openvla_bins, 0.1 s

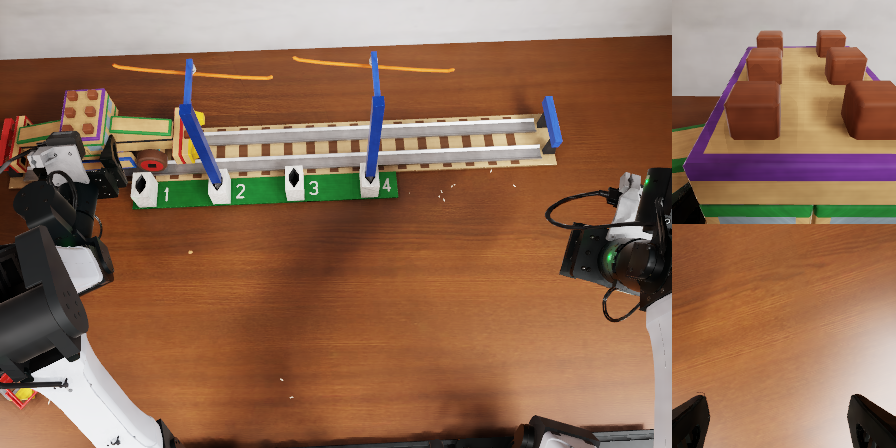R 348 46 744, 12 1 99, 96 27 -11, 68. L -409 -130 917, -8 -85 51, 100 -9 2, 78. Camera 899, 0 -37 -93

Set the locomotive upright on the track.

128 128 128 128 128 128 187 128 129 128 129 129 130 215
